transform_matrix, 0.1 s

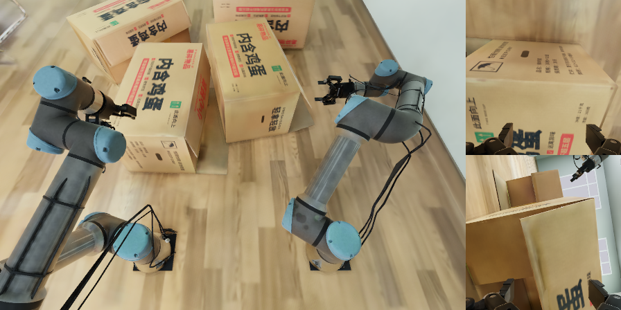R 709 -395 204, 6 100 -7, 20 6 98, 87. L 377 401 412, 46 -1 -89, 1 100 -1, 87. Camera -182 -3 1037, 53 2 -85, 0 -100 -2
right matrix: -0.977 0.204 0.061 0.709 0.075 0.061 0.995 -0.395 0.199 0.977 -0.075 0.204; gripper: 0.087
left matrix: -0.890 0.008 0.457 0.377 0.004 1.000 -0.008 0.401 -0.457 -0.005 -0.890 0.412; gripper: 0.087

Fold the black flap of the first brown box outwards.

right matrix: -0.977 0.203 0.061 0.708 0.074 0.061 0.995 -0.389 0.199 0.977 -0.075 0.204
left gripper: 0.088
